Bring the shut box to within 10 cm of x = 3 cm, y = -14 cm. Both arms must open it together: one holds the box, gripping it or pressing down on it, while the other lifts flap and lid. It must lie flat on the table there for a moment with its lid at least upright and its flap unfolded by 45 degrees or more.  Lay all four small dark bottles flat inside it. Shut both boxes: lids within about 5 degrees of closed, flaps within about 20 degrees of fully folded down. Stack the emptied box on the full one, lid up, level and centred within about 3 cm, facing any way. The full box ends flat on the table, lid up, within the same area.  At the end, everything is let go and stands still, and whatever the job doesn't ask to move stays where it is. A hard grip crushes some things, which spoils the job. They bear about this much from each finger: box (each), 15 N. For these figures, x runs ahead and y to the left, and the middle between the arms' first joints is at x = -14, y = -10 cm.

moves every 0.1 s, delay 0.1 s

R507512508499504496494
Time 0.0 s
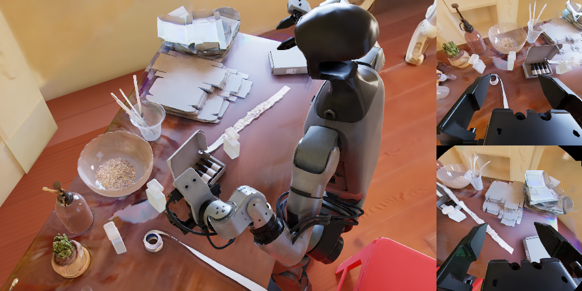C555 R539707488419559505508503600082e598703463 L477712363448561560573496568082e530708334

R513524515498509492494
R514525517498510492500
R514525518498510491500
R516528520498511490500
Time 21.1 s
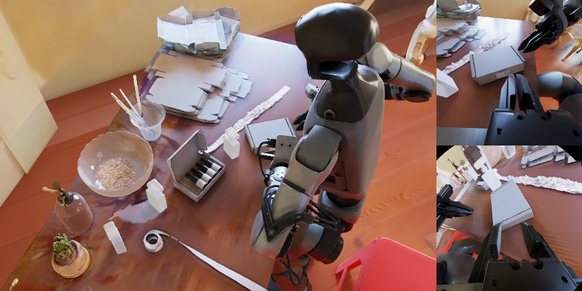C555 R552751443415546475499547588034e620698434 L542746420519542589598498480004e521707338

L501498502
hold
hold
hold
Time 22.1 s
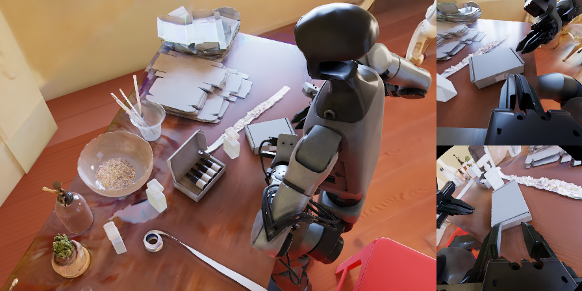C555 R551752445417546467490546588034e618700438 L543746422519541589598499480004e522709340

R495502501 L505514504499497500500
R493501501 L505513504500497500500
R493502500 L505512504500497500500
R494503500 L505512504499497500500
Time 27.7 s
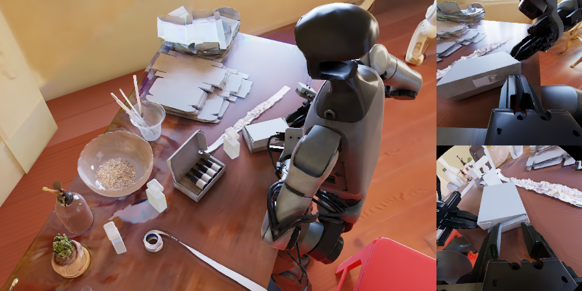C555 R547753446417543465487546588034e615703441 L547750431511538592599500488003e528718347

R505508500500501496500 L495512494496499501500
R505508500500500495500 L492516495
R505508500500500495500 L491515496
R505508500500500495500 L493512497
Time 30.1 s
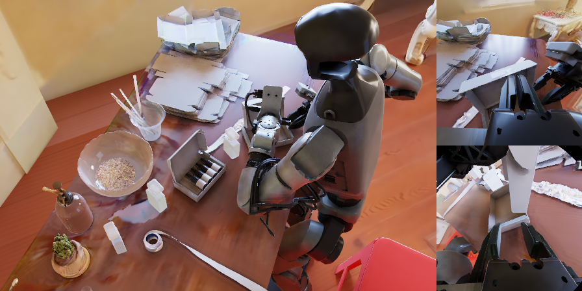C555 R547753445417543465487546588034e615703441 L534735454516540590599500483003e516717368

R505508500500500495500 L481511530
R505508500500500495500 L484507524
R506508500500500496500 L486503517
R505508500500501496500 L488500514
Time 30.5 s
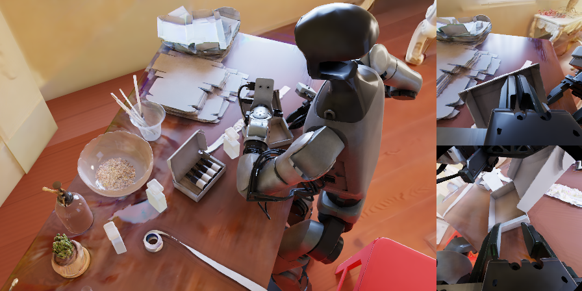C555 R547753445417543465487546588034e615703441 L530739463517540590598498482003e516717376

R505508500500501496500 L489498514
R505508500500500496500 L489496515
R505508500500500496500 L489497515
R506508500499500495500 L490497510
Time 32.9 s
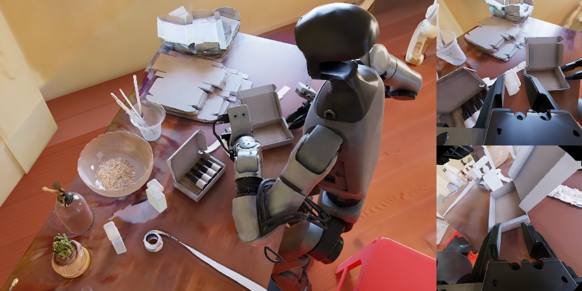C555 R547753445417543465487546588034e615703441 L507730425485554583598498519031e516705342

R506508500499500496500 L475497463497490501500
R506508500499500496500 L474498466497487501500
R506508500500500495500 L474501467497484500500
R505508500500501495500 L476506473497480499500e509485487
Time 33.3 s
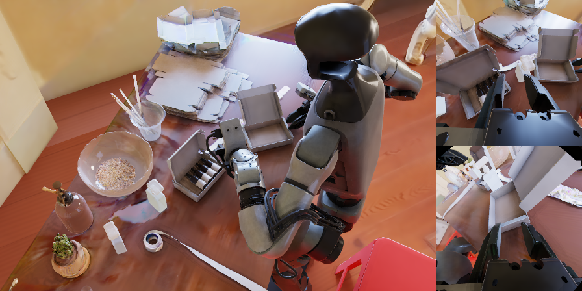C555 R547753445416542465487546588034e615703440 L501732413476559577595498531031e520699333

R505508500500500495500 L477508475495479499500e506491493
R506508500500500496500 L479513478495478499500
R506508500500500496500 L483519477493478497500
R506508500500500496500 L481519477493477497500
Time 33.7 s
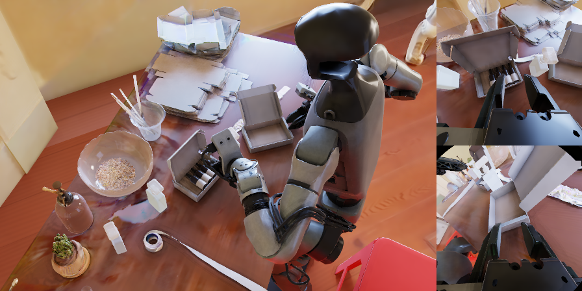C555 R547753445416543465487546588034e615703441 L495736405460563567585497553031e523697330

R505508500500500495500 L483521476493478496500
R505508500500500495500 L484522478493479496500
R505508500499500495500 L486520482493482497500
R506508500500500496500 L488515488495486498500
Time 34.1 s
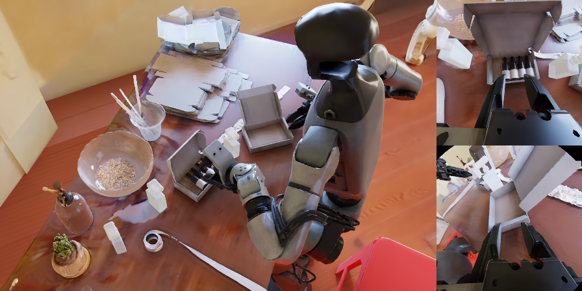C555 R547753445417543465487546588034e615703441 L490742398448569551568498573031e525701332

R506508500500500496500 L490513493496493499500
R505508500500501496500 L490511496497497500500
R505508500500501495500 L490509498
R506508500500500495500 L491507498
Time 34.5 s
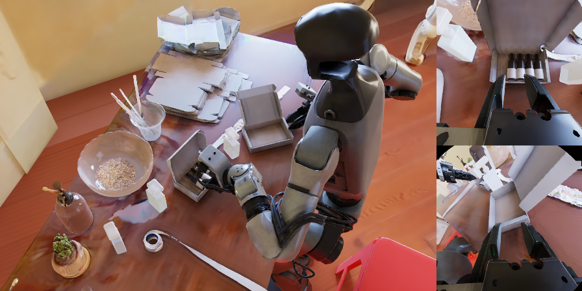C555 R547753445416543465487546588034e615703441 L488747397445571544561498579031e525705334

R505508500499500495500 L492506499
R505508500499500496500 L492506498
R506508500499500496500 L492506498
R505508500500501496500 L492505498
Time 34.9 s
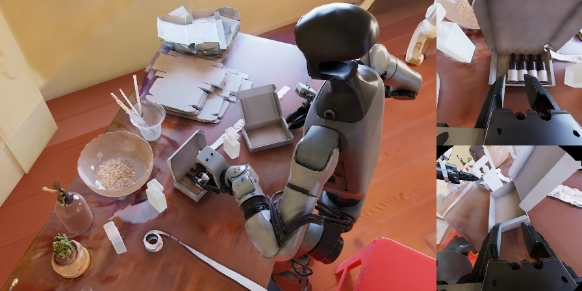C555 R547753445417543465487546588034e615703441 L486749398445571544561498579031e525706335

R505508500500501496500 L493503499
R505508500500501495500 L494501498
R506508500500500495500 L495500497
R506508500500500495500 L495499497
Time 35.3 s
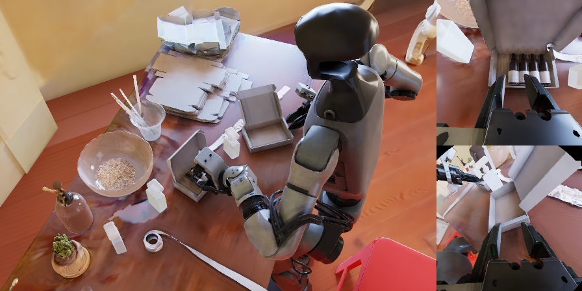C555 R547753445416543465487546588034e615703440 L485750398446572544561499579031e525707336

R506508500499500496500 L496499497
R505508500500500496500 L495499497
R506508500500500496500 L496499497
R505508500500501495500 L497499498
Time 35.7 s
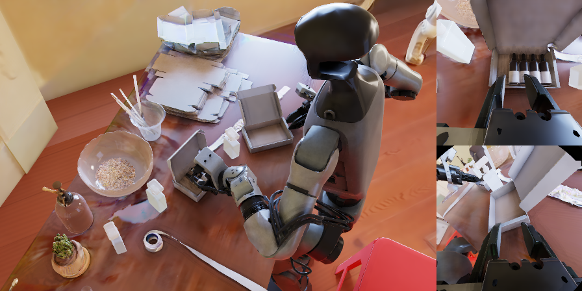C555 R547753445416542465487546588034e615703440 L485750398445572543561499579031e525707336

R506508500500500495500 L498499499
R506508500500500495500
R506508500500500496500
R505508500500500496500
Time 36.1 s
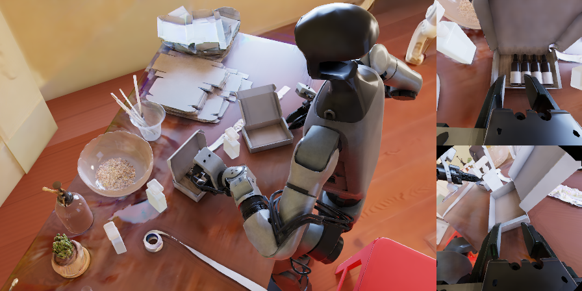C555 R547753445416543465487546588034e615703440 L484750397445572543561500579031e524707336

R505504500500500496500 L495505501
R504501500500500495500 L492510501
R507496501505499499500 L491513503
R509493503510498503500 L494513505
R511489512516497508500 L494511506
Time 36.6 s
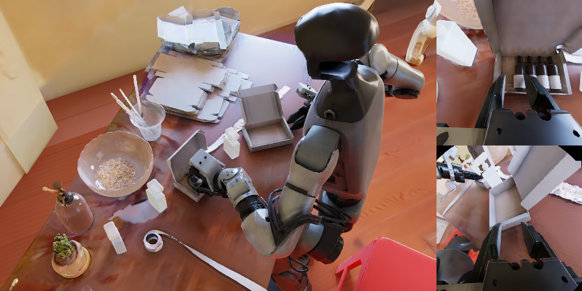C555 R549753445418546466489545589034e616702440 L481753398444571542561501579031e524708337

R511486519520495511500 L495511506
R515487527521495512500 L495512502
R518489532521495511500 L495511500
R519490535521495511500 L497507500
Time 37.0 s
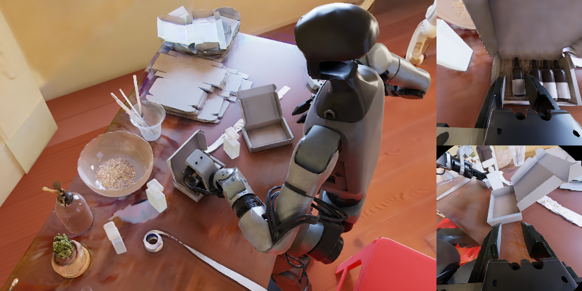C555 R553749450414542471479524595034e618700438 L479756399444571543561500579031e523710340

R519490536521495511500 L499504501
R513493526515497507500 L501503500
R508497514508500503500 L502502500
R503498506 L502502500500500499481
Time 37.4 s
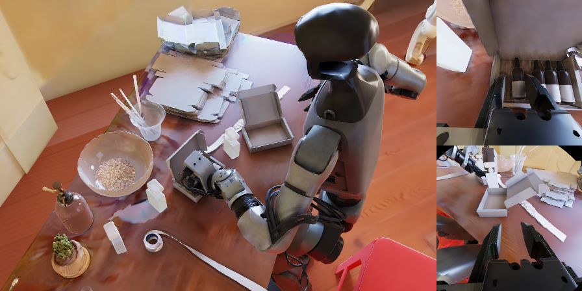C555 R558746459411538473472502596034e617701440 L478757400444571543561500579031e522710340

R501499505 L502502500500500499481
R501500505 L502501500500500499489
R501500505 L502501501500500499494
R501500504 L502501501500500499494
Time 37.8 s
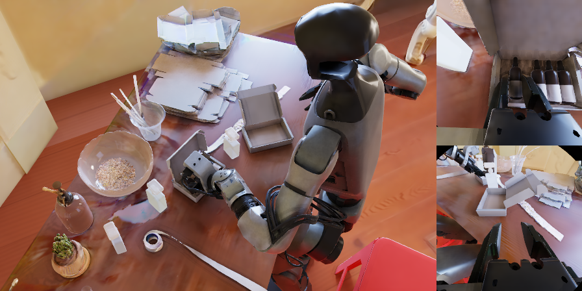C555 R559746460411538474473501596034e617701440 L478757399444571543561500579019e522710340

R500499502 L501501500500500499494
L502488500500500499504
L504475499
L514470499502505499500
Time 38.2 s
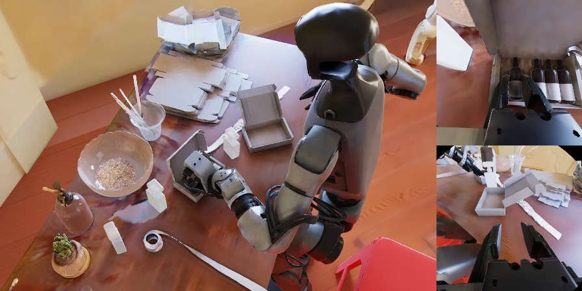C555 R559746460411538475473501596034e617701440 L479756399445572542561501579019e522709340

L524473500504508498500
L535482501505512496500
L539485504506514495500
L534489505506513496500
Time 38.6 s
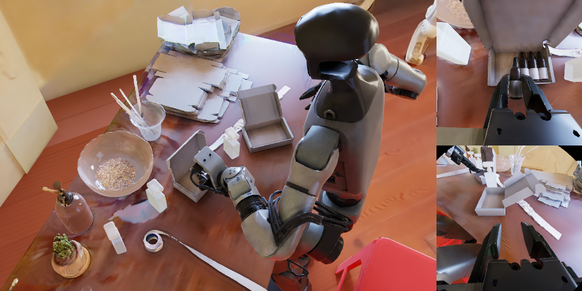C555 R559746460411538475473501596034e617701440 L488749397453574548569496573019e524704334

L534489508507513496500
L535491509507514496500
L531492508505512497500
L531493513505513497500
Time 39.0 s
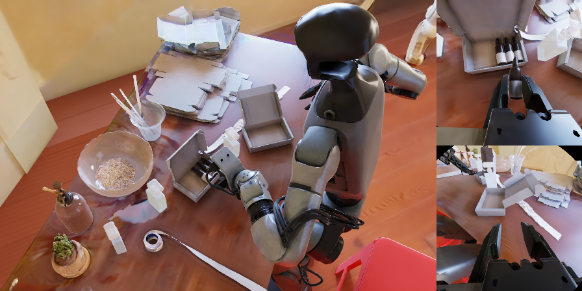C555 R559746460411538475473501596034e617701440 L502748399468574559579486560019e527700330

L534495517505514496500
L534498515504513496500
L534498518504513495500
L535499521504514495500
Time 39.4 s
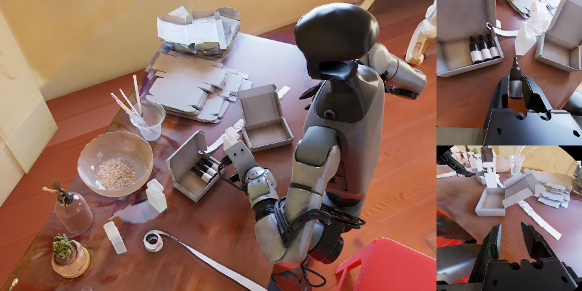C555 R559746460411538475473501596034e617701440 L512746404480572567586480547019e527701330

L532499521504514495500
L532501523502510496500e494518517
L530502526501506497500
L532502529500505497500
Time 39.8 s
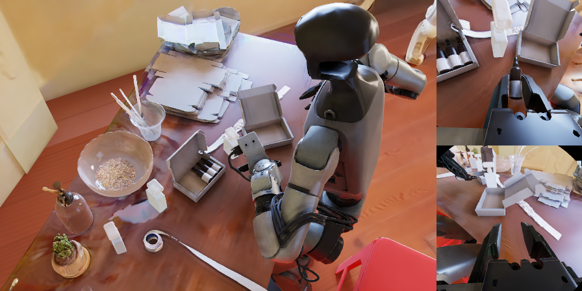C555 R559746460411538475473501596034e617701440 L522745412491569572590475535019e526707335

L533504528499504497500
L530505529498503498500
L529505530499503498500
L525506529499503498500
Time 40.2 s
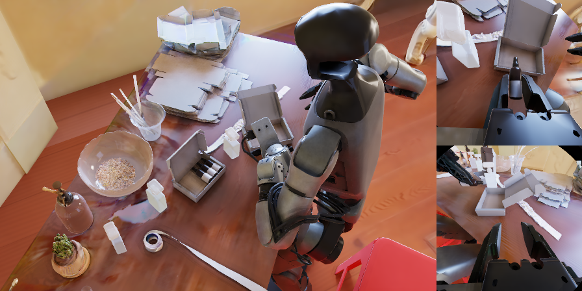C555 R559746460411538475473501596034e617701440 L531745424495568573591473532019e527717347

L521506526498503499500
L517505524
L514504519
L510503513500501500500
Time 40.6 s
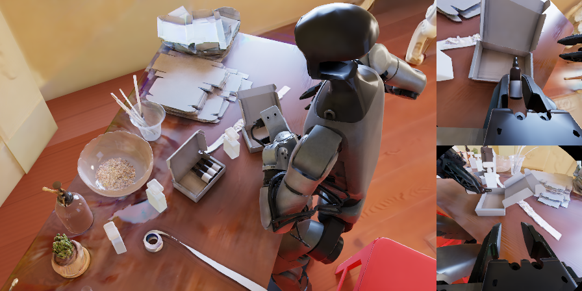C555 R559746460411538475473501596034e617701440 L538747434498569572591471530019e529722358

L505503511
L503502512501502500500
L503501513
L503501511
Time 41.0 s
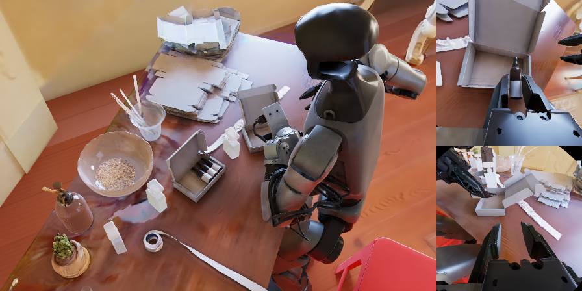C555 R559746460411538475473501596034e617701440 L539749437498570572592472529019e530724362

L503500509
L503499509502501499500
L503499509
L503499509
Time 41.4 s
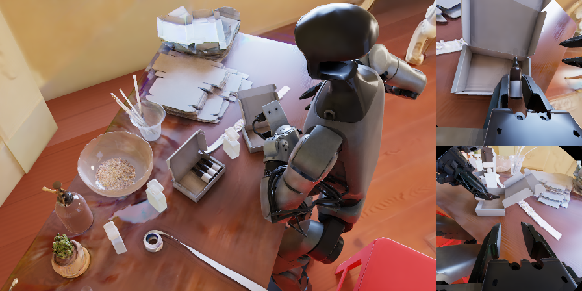C555 R559746460411538475473501596034e617701440 L539750440499570572592472529019e529724365

L503498508
L503498505
L502497503
L503496503
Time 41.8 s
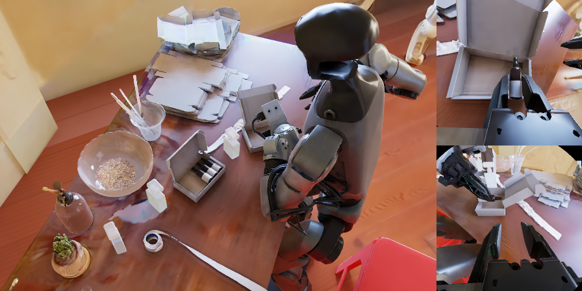C555 R559746460411538475473501596034e617701440 L539751441499570572592472529019e529724366

L502496503
L502496503
L502497502
L502497502
L501498501
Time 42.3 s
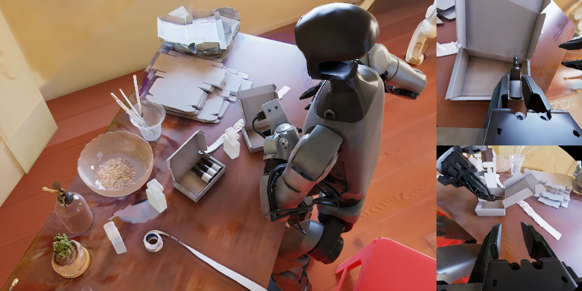C555 R559746460411538475473501596034e617701440 L540750442500569572592471528019e529724366

hold
hold
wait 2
L500506500
L501511500
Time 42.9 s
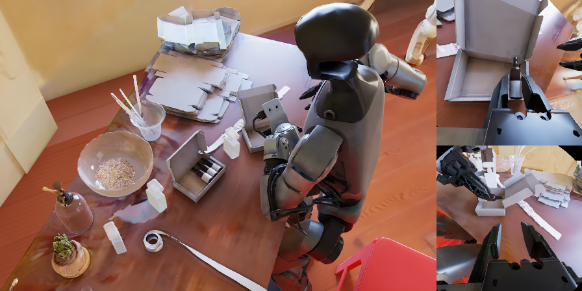C555 R559746460411538475473501596034e617701440 L540750442500568573592471527019e529724366

L500515500
L500516499
L501515499
L502514499
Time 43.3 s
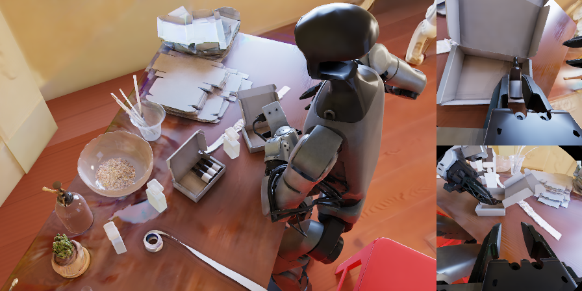C555 R559746460411538475473501596034e617701440 L540753442500568573592471527019e530724365

L502509500
L501505499
L501502499499501499514
L501501499499501499505
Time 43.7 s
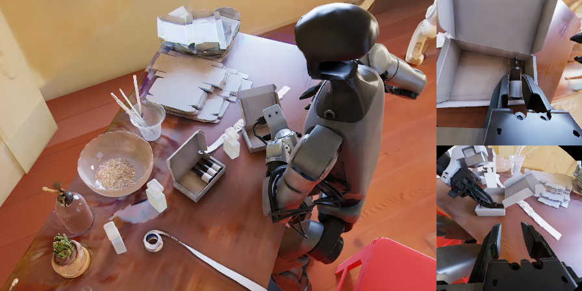C555 R559746460411538475473501596034e617701440 L540756442500568573592471527021e530724365

hold
L500502499
L499502499
L499502499
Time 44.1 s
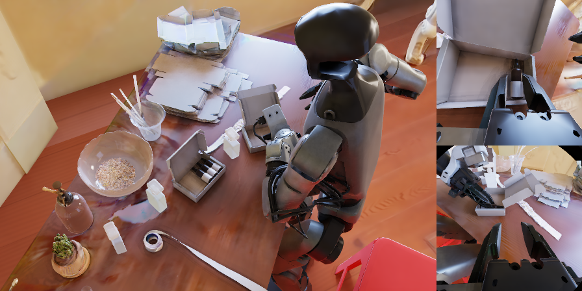C555 R559746460411538475473501596034e617701440 L541756442501568573592471527025e530724365

L499502499
L498489496500500500507
L496476493500500500507
L490472483501498500505
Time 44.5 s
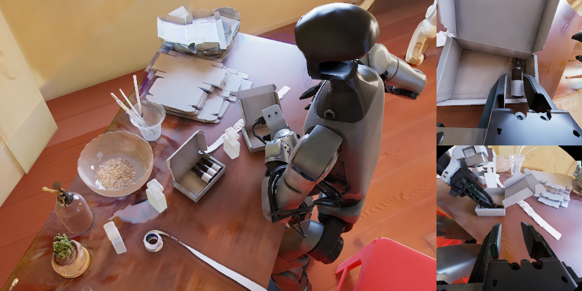C555 R559746460411538475473501596034e617701440 L540755441500570572592472528029e530724364

L484479474500497501500
L484488473500497501500
L484489474501497501500
L482492472501496501500
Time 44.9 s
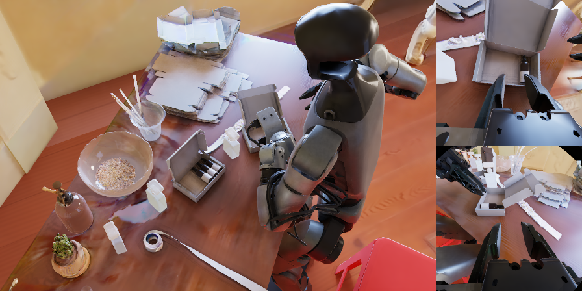C555 R559746460411538475473501596034e617701440 L534749433496571571591474531031e527722357

L478494468501495501500
L485493481502497500500
L483492482502496501500
L480493479502495501500
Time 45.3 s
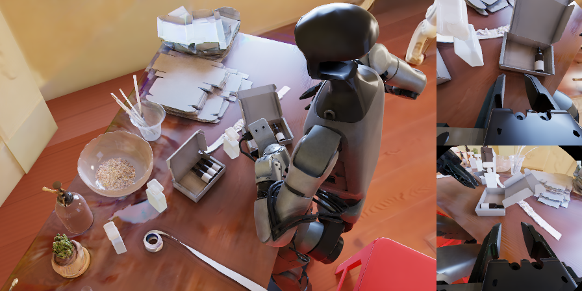C555 R559746460411538475473501596034e617701440 L528748422492571569590476535031e526716346

L473495470500494502500
L481494483502496501500
L477493486501493503500
L473495484500490503500
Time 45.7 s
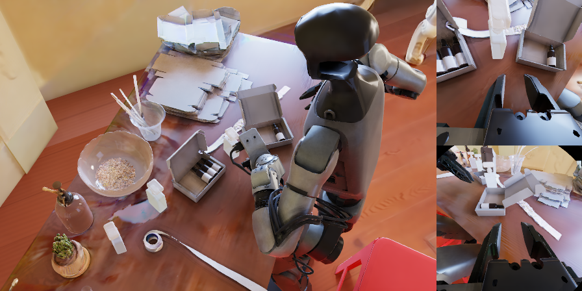C555 R559746460411538475473501596034e617701440 L520748414486572568589478541031e525710338

L465497476498487505500
L475496485500491504500e497483488
L473496486500491504500e496484490
L470498483499490504500
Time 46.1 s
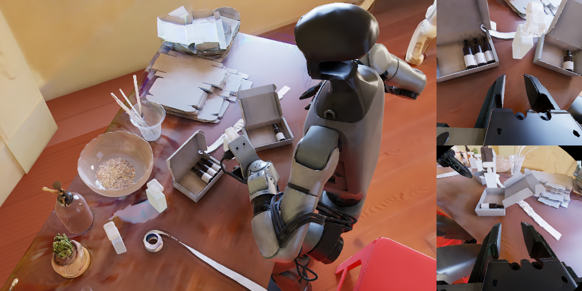C555 R559746460411538475473501596034e617701440 L511747407475573564584484551031e526705334

L464499479498487505500
L471498485499490504500
L472498490499490505500
L472500492498489505500
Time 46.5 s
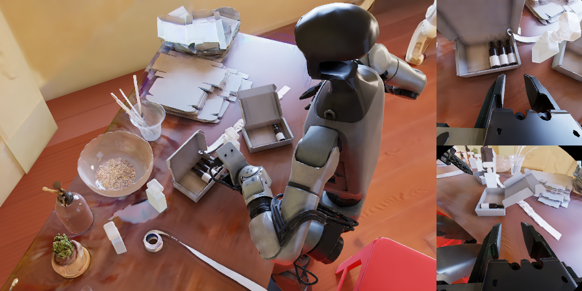C555 R559746460411538475473501596034e617701440 L502747402465573559578488561031e525701332

L471502493497488505500
L475501494498490504500
L480502497498492503500
L484503499497492503500
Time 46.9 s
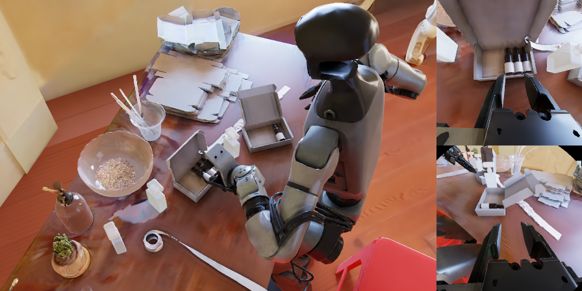C555 R559746460411538475473501596034e617701440 L493748400455573552571493570031e524703333

L487503502498493503500
L491504500498495502500
L491503500498496503500
L491502500498496503500
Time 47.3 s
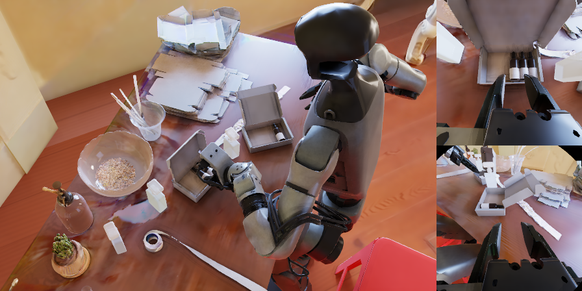C555 R559746460411538475473501596034e617701440 L490749401450573547566496575031e523706336

L491502501498496503500
L491502500498496503500
L492501500499496502500
L494500498499498502500
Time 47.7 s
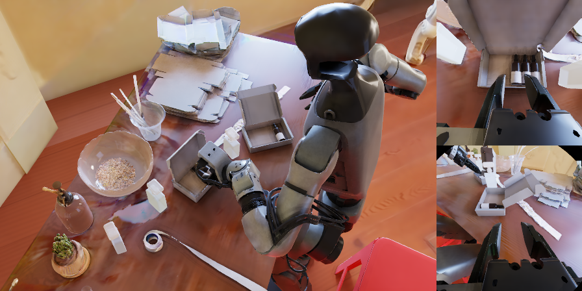C555 R559746460411538475473501596034e617701440 L488750402447572544562498578031e523708338

L496499498
L497499499
L497499499
L497499499
